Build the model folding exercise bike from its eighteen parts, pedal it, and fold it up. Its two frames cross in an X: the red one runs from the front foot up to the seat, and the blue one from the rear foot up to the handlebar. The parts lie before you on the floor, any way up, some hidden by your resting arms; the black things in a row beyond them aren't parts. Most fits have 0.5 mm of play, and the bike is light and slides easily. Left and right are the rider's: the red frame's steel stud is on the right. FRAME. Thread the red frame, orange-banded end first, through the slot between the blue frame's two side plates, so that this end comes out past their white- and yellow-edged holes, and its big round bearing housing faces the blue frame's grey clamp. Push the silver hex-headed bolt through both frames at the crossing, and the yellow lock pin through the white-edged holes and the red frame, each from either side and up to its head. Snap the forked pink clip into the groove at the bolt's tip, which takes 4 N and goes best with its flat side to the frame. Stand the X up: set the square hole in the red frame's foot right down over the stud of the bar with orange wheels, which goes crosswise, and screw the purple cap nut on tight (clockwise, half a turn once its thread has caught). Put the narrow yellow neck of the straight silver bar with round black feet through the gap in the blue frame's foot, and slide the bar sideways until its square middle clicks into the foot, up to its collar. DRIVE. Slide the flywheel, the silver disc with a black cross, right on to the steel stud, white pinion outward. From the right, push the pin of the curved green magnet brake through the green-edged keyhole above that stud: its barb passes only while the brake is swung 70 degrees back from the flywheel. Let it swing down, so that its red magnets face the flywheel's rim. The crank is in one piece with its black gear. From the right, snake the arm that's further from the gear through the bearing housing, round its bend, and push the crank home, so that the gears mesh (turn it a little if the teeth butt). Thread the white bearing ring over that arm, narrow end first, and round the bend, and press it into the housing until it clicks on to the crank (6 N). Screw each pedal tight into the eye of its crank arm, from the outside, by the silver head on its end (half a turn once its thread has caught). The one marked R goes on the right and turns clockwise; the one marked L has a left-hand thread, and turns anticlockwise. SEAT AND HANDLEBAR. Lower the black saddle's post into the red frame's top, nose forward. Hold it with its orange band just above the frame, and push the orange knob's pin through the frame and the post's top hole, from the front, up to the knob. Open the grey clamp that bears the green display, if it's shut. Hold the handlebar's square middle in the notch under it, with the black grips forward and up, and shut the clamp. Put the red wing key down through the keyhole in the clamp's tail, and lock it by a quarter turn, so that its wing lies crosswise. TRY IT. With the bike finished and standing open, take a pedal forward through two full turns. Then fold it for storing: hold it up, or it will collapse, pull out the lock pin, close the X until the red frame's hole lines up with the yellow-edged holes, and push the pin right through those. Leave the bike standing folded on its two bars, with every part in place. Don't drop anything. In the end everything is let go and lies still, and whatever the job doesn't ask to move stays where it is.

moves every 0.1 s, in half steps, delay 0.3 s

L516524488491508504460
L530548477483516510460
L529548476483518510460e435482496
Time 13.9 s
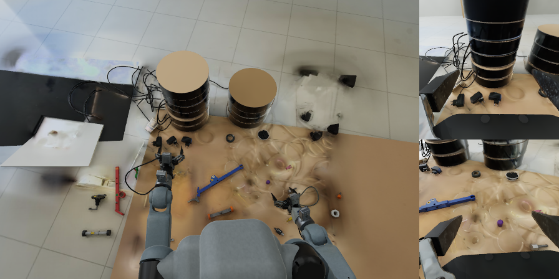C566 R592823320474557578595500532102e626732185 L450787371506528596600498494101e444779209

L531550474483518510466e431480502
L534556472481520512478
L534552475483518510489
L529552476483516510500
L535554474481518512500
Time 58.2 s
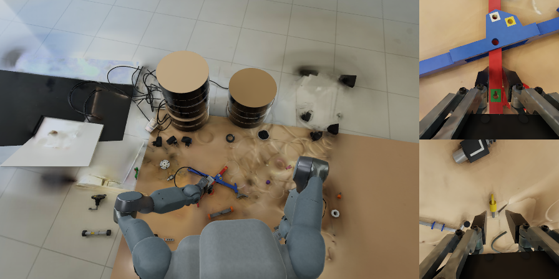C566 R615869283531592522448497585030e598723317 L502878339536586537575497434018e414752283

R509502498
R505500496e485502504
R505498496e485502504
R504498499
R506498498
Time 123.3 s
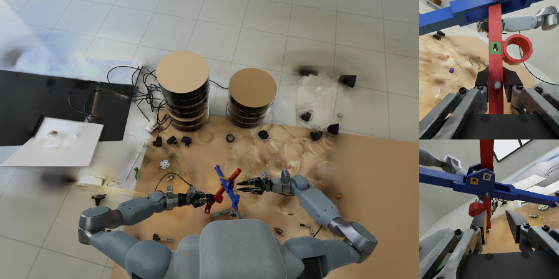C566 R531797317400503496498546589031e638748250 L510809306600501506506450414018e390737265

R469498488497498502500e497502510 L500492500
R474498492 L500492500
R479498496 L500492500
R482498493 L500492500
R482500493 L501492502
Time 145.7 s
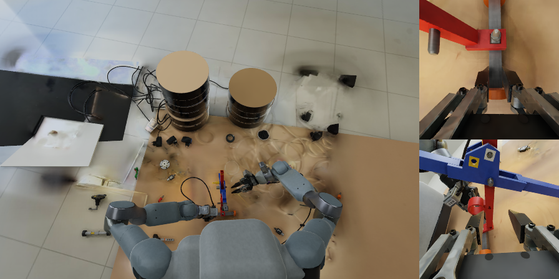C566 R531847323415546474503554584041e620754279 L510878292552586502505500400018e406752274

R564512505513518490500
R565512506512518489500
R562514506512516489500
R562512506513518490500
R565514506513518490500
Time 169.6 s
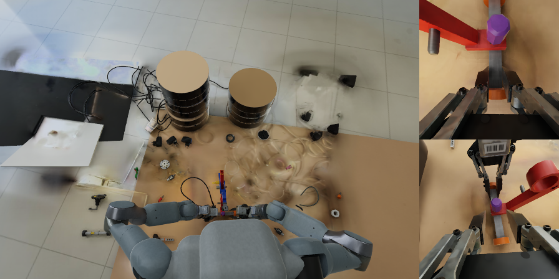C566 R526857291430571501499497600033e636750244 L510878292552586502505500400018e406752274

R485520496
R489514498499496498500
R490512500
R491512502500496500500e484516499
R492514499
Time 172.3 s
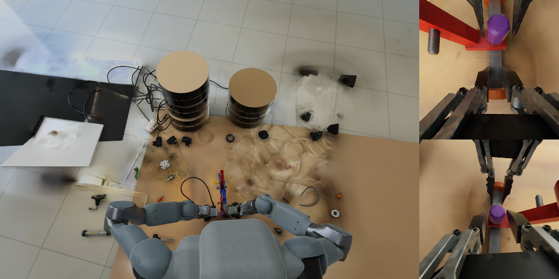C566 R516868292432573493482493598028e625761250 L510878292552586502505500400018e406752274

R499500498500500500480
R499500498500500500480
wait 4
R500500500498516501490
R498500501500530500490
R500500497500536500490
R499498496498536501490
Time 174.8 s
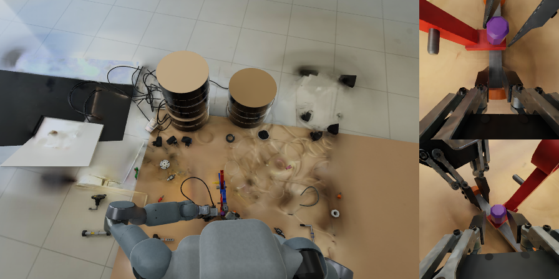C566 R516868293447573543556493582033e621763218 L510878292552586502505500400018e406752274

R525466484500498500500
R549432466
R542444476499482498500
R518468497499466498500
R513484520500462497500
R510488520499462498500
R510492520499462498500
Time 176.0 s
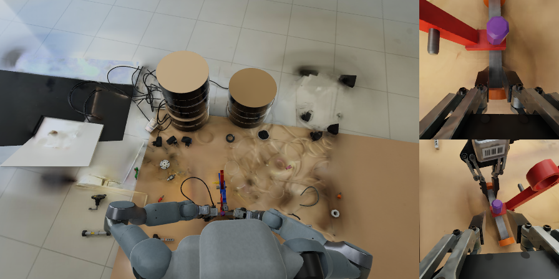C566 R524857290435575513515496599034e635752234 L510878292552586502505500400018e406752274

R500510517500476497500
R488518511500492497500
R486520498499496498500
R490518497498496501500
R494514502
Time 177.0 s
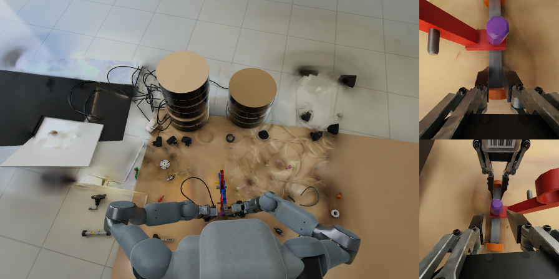C566 R522861293436576491483498599034e630757248 L510878292552586502505500400018e406752274

R502502503
R502500503
R502500503
R502500503
R502500503
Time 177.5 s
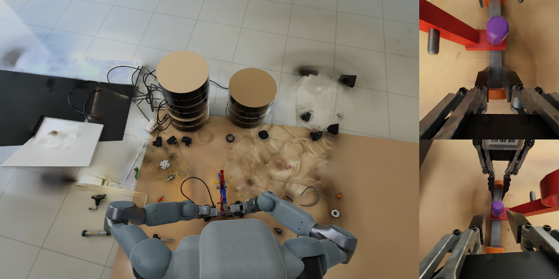C566 R521862292436576490482498598034e628759248 L510878292552586502505500400018e406752274

R502500503
R502500503
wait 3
R493508500502502496500
R486516501502504493500
R478514497501504494500
R481512492501502494500
R485510494501502494500
R485506494
R485506494
R488510497
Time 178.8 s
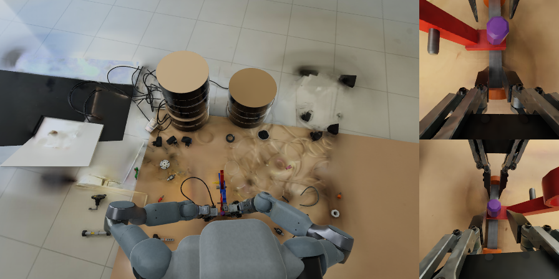C566 R519866294440580493485497599034e626761248 L510878292552586502505500400018e406752274

R492510496
R493508498
R494504499
R496502498
R496500498500502500467
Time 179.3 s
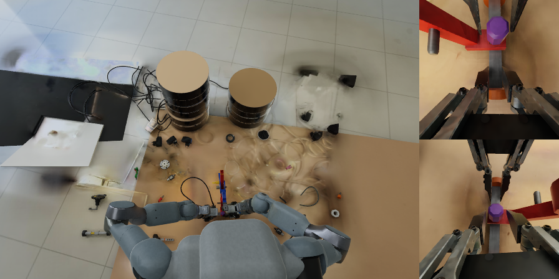C566 R517868293441580493485497599034e624763248 L510878292552586502505500400018e406752274

R496500498500502500467
R496500498500500500478
R496500498500500500480
R496500498500500500480
R496498498500500500480
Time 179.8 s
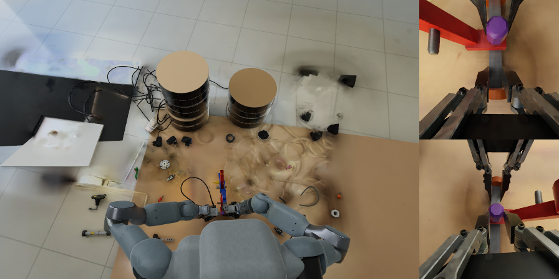C566 R517868293441580494486497599022e623763248 L510878292552586503505500400018e406752274

R496498498
R496500498
R496500498
R496500498
R496498498
R496498498
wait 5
R497500500501514502490
R498500501501530502490
R499500498498536501490
R499500496498536501490
R498500497500536500490
R498500497500536500490
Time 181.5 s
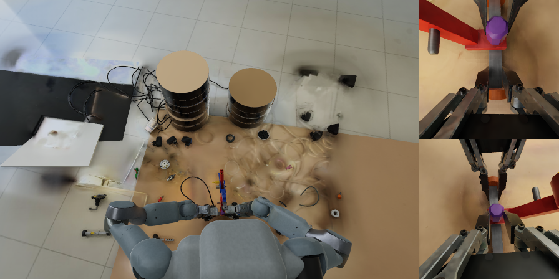C566 R517868294441580502499497600022e624763243 L510878293551586503505500400018e406752274

R498500497500536503490
R499500498500536503490
R499500498500536500490
R499500498500536500490
R499500498498536501490
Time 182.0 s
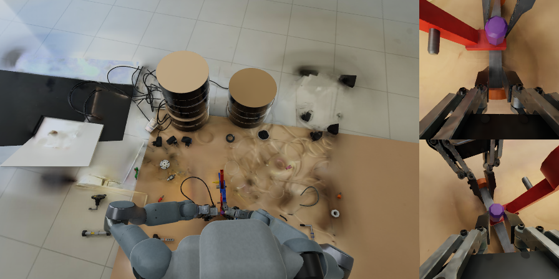C566 R517869294444580522532496595022e622764229 L510878293551586503505500400018e406752274

R500500497498536501490
R499500498500536503490
R499500498500536503490
R500500500500536500490
R500500500500536500490
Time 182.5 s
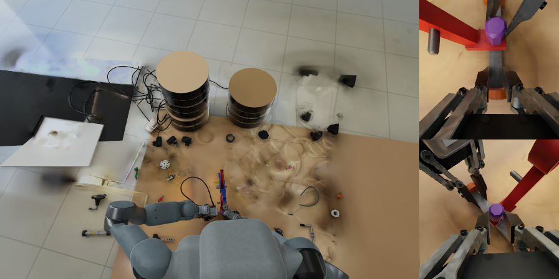C566 R517869294454580539560496580022e615766215 L510878293551586503505500400018e406752274

R499500498498520501514
R499500498500506503510
R500500503501500502507
R503502500 L499500508
R504504499 L498500511
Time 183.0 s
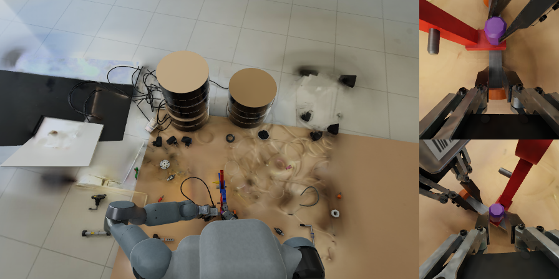C566 R517869294465580549578496562026e605767203 L510878292552586502505500400018e406752274

R504504499 L497500510
R504504499 L499500508
R503504498497486500500 L499500508
R502502499494470499500 L499500508
R508500507496464498500 L499500508
R500494510497464500500 L499500508
R501498504499464498500 L499500508
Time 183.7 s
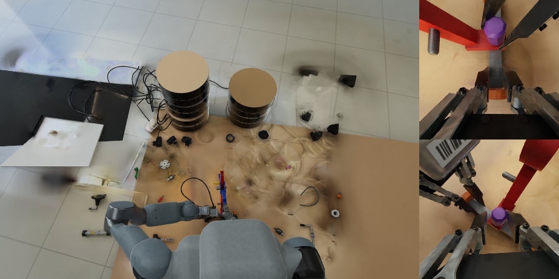C566 R516869293461580545574498567030e607767206 L510878291552586502505499400018e406752274

R501498504499466498500 L498500507
R504502502498466497500 L499500506
R505502504499464496500 L498500504
R506502505500464497500 L498500504
R505502504502464499500 L498500504
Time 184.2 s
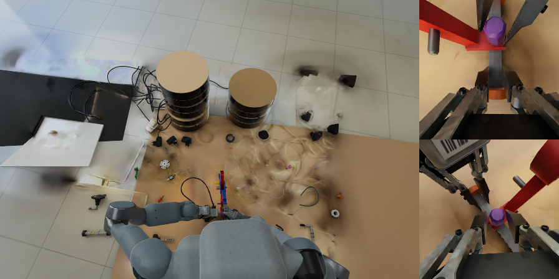C566 R516868294450582528549500587030e618766222 L510878291552586502505499400018e406752274

R505504504500464497500 L498500504
R507504502500464497500 L498500504
R506502505502480499500 L498500504
R509504506
R504504499499500498470
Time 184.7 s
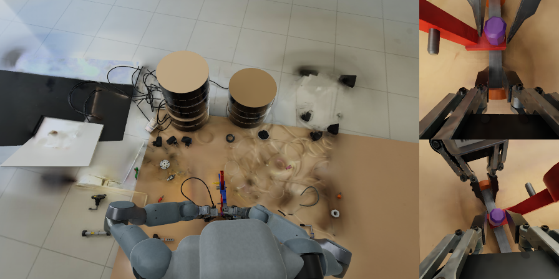C566 R515868293444582510518500598030e623765236 L510878292552586502505499400018e406752274

R504504499499500498470
R504502502500500500479
R506502501500500500479
R506504501499500498479
R506504501499514498490
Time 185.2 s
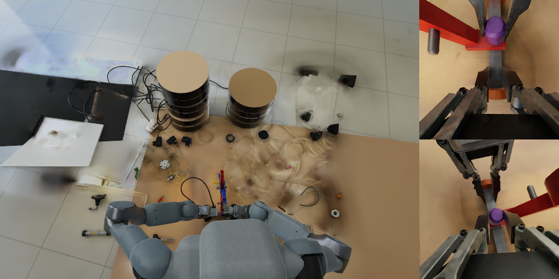C566 R515868293444582507512499599022e623764239 L510878292552586502505500400018e406752274

R505504504500528500490
R506504501500534500490
R507504500499534498490
R506504498499534498490
R506504498499532498490
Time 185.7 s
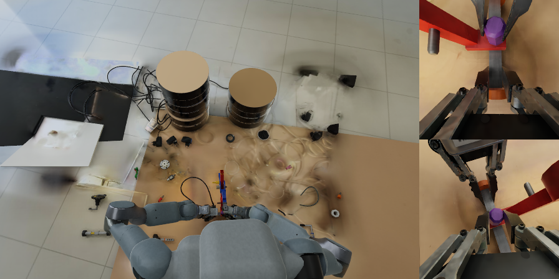C566 R515868294445582514524499597022e622765235 L510878292552586503505500400018e406752274

R506504498499532498490
R506504498500534500490e466508435
R508504497500520500490e478504457
R506504495499506498490
R506502498
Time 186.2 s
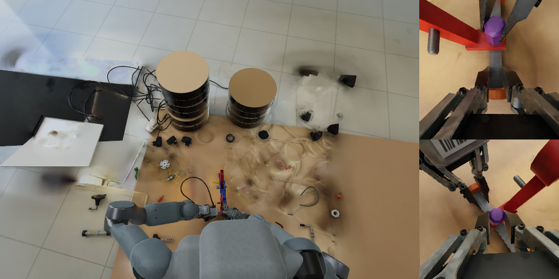C566 R516868295452582530551499586022e618766222 L510878293552586503505500400018e406752274

R504502499
R504504499
R504504499
R504502499
R504502499
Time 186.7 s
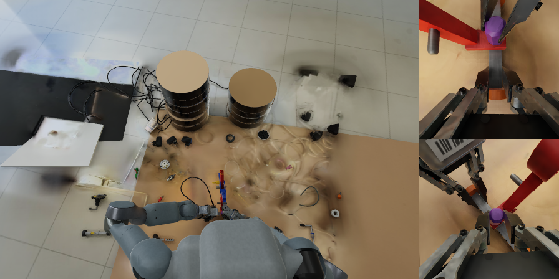C566 R516868295454582533556499583022e614767216 L510878292552586502505500400018e406752274

R504504499
R504504499
R504502499
R504502499
R504504499
R506504498500516500490
R507504500500530500490
R506504498497536500490
R508504497497536500490
R508504497499538498490
R508504497499538498490
R506504498500536500490
R505504496500536500490
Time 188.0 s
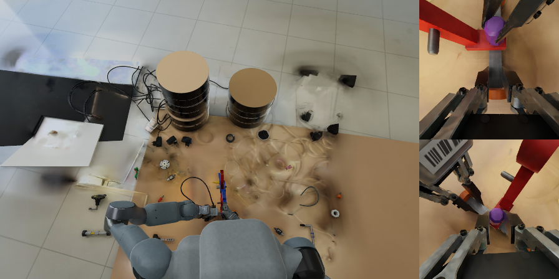C566 R517868295464582544576499565022e605768206 L510878292552586503505500400018e406752274

R505504496497522500514
R505504496497506500513e500500500
R504502499500500500511e512500509
hold
hold
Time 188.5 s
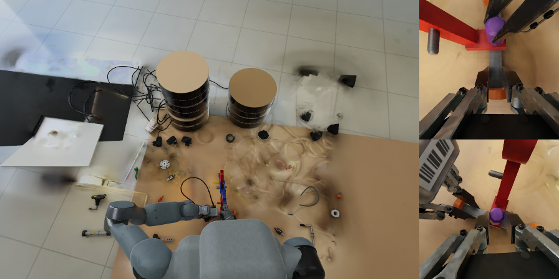C566 R517869295477583551590499543026e592769195 L510878292552586502505500400018e406752274

hold
hold
R512466476500498500500
R522430456500494500500
R516442465501480504500
R510468493500466507500
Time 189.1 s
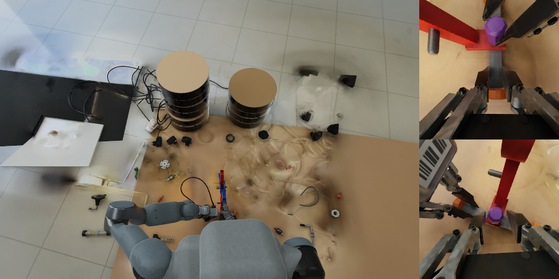C566 R518868295477582552590498544034e595768196 L510878292552586502505500400018e406752274

R512488509500460507500e593486567
R509492516502462506500
R506496515502462506500
R505498514502460506500
R511502514502460506500
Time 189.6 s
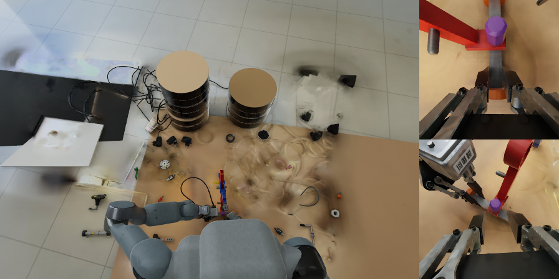C566 R521859290461581544577502564034e613761201 L510878292552586502505500400018e406752274

R512502513501460504500
R514502512502462503500
R512502516504462505500
R511504512501460504500
R514504515501462504500
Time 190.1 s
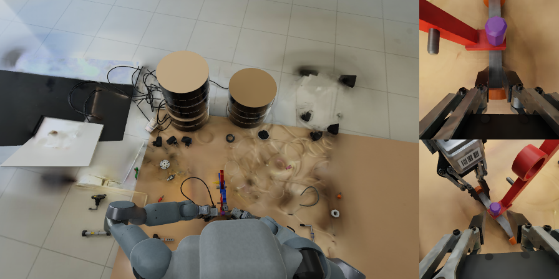C566 R522858292443578527549506587034e627757219 L510878292552586502505500400018e406752274

R515504516501462504500
R515506514501462504500
R515504516501462504500
R514504515501462504500
R510504517502462506500
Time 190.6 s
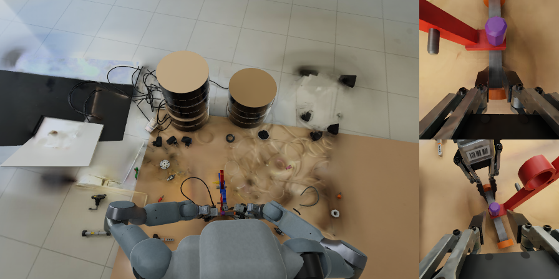C566 R524858293432573505514507599034e631756235 L510878292552586502505500400018e406752274

R509504516502462506500
R509506516501462504500
R508508514501462504500
R496516508501476502500
R490522503500490500500
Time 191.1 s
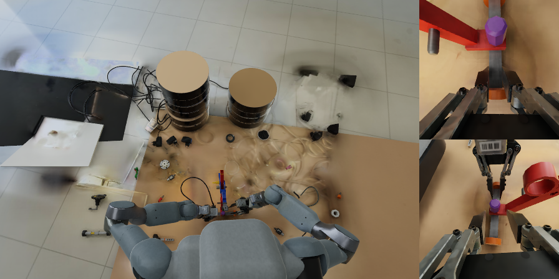C566 R526858295431569480478506597034e628759249 L510878292552586502505500400018e406752274

R486518491498494501500
R488514491
R490512493500496500500
R490512493
R489512496500496500500
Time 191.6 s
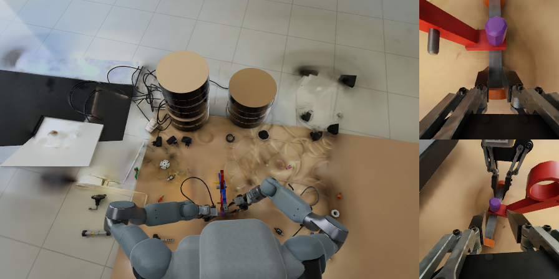C566 R524861296433568470463505593034e622763257 L510878292552586502505500400018e406752274

R489512496
R493508498
R498504497
hold
hold
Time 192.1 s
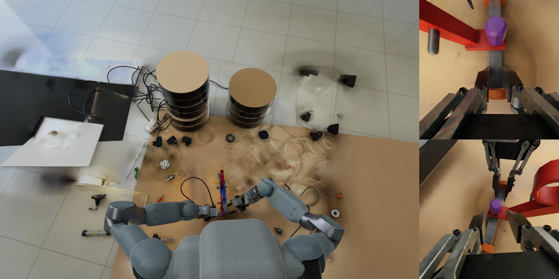C566 R522864295434568468460504592034e619765259 L510878292552586502505500400018e406752274

hold
R489508496498498501500
R482514493
R481514492496498501500
R488512494
R489510496
R492508496
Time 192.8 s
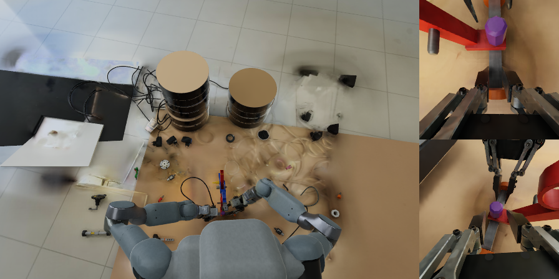C566 R520866293434567467459505591034e617766259 L510878292552586502505500400018e406752274

R490508497
R489510496
R492508496
R495506496
hold
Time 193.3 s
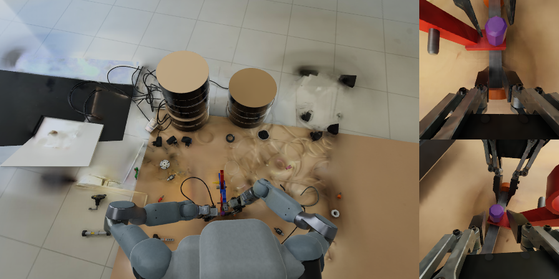C566 R517868293434567466459506591034e615768260 L510878292552586502505500400018e406752274

hold
R502500499499500498466
R502500499499500498466
R499500498498500501478
R499500498498500501480
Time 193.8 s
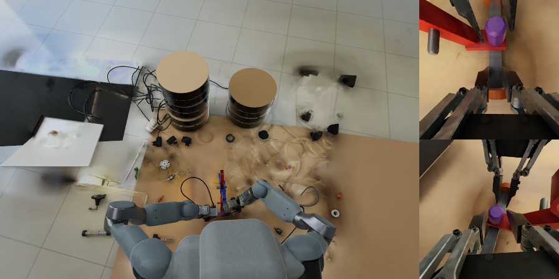C566 R516869292434567466459506591029e614768260 L510878292552586502505500400018e406752274

R500500500500500500480
R500500500500500500480
hold
hold
hold
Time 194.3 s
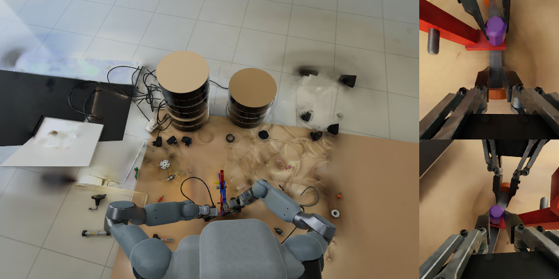C566 R516869292434567466459506591022e614768259 L510878292552586502505500400018e406752274

hold
R500500500500516500490
R498500501499530498490
R499500496499536498490
R499500496500536500490
R499500496500536500490
R500500497499536498490
R500500497499536498490
R499500496499536498490
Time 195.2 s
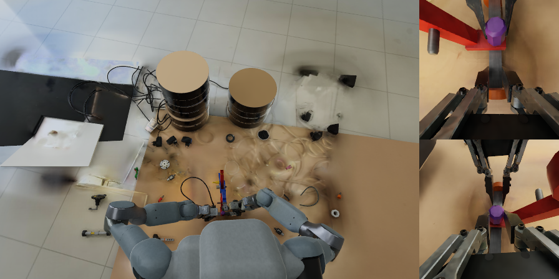C566 R516869293428567484485507599022e619767248 L510878292552586503505500400018e406752274

R499500496499536498490
R499500496500536500490
R499500496500536500490
R499500496499536498490
R499500496499536498490
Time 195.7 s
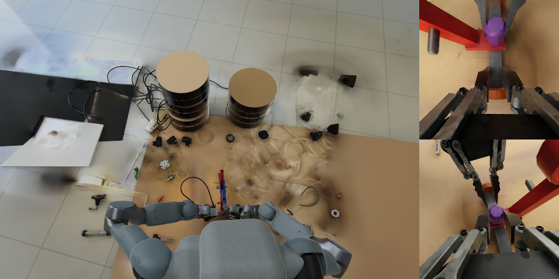C566 R516869294427568508518507598022e622765234 L510878293552586503505500400018e406752274

R499500496499536498490
R499500496499536498490
R499500496498536501490
R499500496498520501514
R499500496498506501510
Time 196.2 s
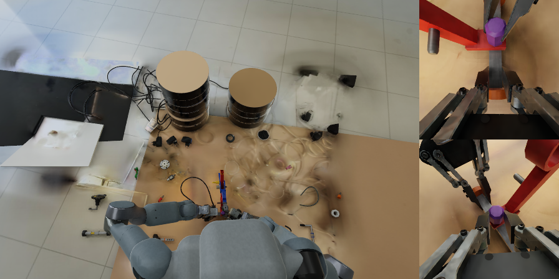C566 R516869294435569532548506587022e620764220 L510878292552586503505500400018e406752274

R499500498498500501507e493502490
Re493502490
hold
R504502499
hold
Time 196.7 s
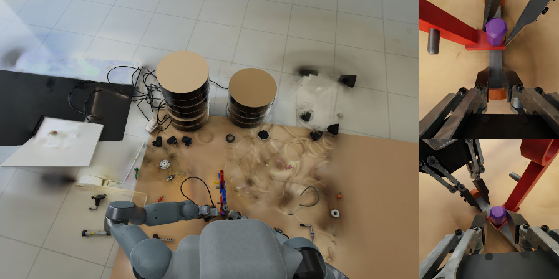C566 R516869294438568539558507581030e616764214 L510878292552586502505500400018e406752274

R502500499500486493500
R502500499498472487500
R501494504499466486500
R499492506502464486500
R499494506500464487500
R499494506498464487500
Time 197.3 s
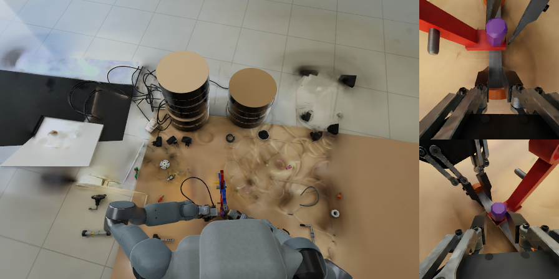C566 R517870293438573530548505588030e618765218 L510878292552586502505500400018e406752274

R499494506498464487500
R496494505498464487500
R499496506500464493500
R501498504500464497500
R508504504500462497500
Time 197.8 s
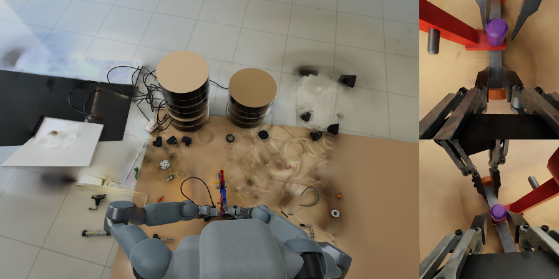C566 R516869292442581508518503598030e621765234 L510878292552586502505500400018e406752274

R505502504500462500500
R505502506500478500500
R502502506
R502502499500500500470
R500502497500500500470
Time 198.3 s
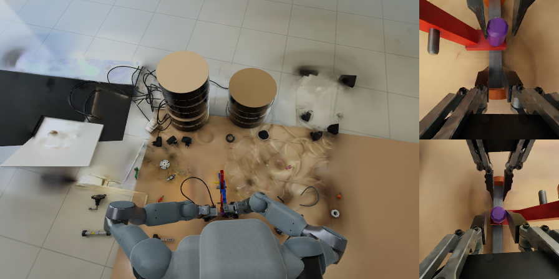C566 R516869292443582490486503599030e621765248 L510878292552586502505500400018e406752274

R500500497500500500479
R502500499500500500478
R502500499500500500478
R500500500500516500490
R500502500500532500490
R499502496499540498490
R501500494499540498490
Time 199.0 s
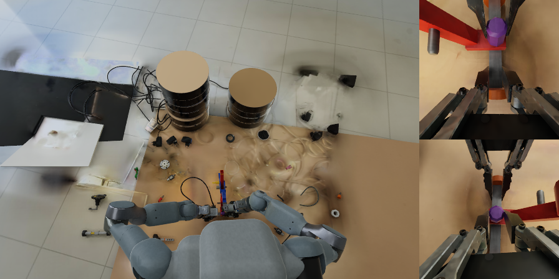C566 R516869293443582490486502599023e621765248 L510878292552586503505500400018e406752274

R501500494499538498490
R501502494499538498490
R499502496499538498490
R499502496499540498490
R499502496500540500490
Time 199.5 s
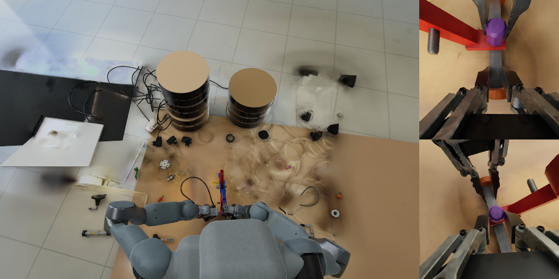C566 R516869294444582510520502598023e621766234 L510878293551586503505500400018e406752274

R501502494500540500490
R501502494497524500490
R500502493497506500490
hold
hold
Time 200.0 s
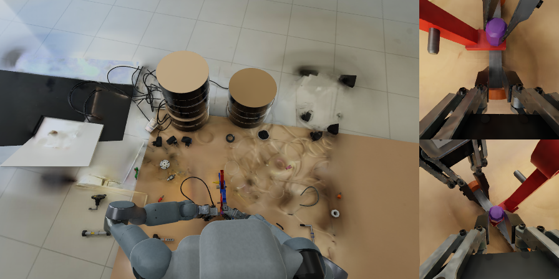C566 R517869294451583528552501586023e615767219 L510878293551586503505500400018e406752274

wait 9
R500500497
R502500499
R502500499500498500514
R502500499500498500514
R500500500500500500511
hold
L501500504
hold
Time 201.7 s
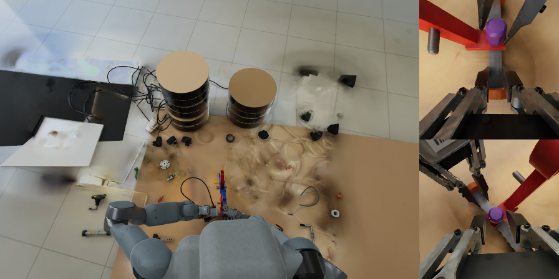C566 R516869294451583528553502585033e615767217 L510878292552586502505499400018e406752274

hold
L498500504
L498500504
L498500504500502500514
L498500504500500500513
L498500504502500499510
L498500504
L497502502
L494502502
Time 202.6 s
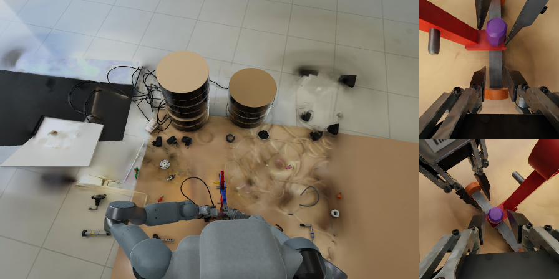C566 R516869294452583528553502585035e615767217 L510878292552585502505499400028e406752274

L494502502
L478476501
L463450500
L457438502501498502500
L478456501
L465474496502488499506
